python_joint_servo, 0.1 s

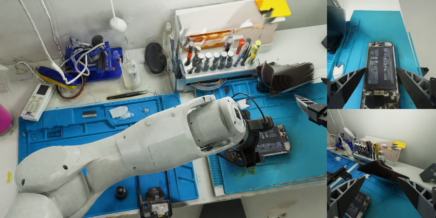R joints -108 -70 137 -115 -7 37 73, 359 -388 181, 75 33 -58, 41 -91 1, 80. L joints 38 -91 -2 -76 -35 48 -18, 300 -264 52, -1 -57 -82, -100 1 0, 75. Camera 95 13 851, 39 -7 -92, -18 -98 0
right.servo_j([-1.880, -1.225, 2.390, -2.008, -0.127, 0.649, 1.278])
right.gripper.move(0.080)
left.servo_j([0.664, -1.589, -0.040, -1.329, -0.617, 0.834, -0.323])
left.gripper.move(0.075)

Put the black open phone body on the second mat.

left.servo_j([0.667, -1.591, -0.033, -1.317, -0.613, 0.820, -0.323])
left.gripper.move(0.034)
